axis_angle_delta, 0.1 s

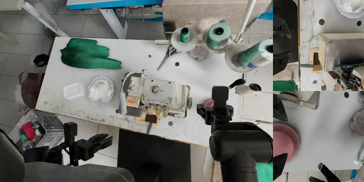R 249 -356 83, 42 -9 -91, -5 -100 8, 74. L 82 113 143, 32 -38 -87, -17 -92 34, 31. Camera 154 -211 858, 20 26 -94, 5 -96 -26

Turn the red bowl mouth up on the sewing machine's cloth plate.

right position: 1.4 0.3 -0.1; rotation: -0.98 -0.18 -0.03 2.5; gripper: 5.1
left position: 0.0 0.0 0.0; gripper: 3.2
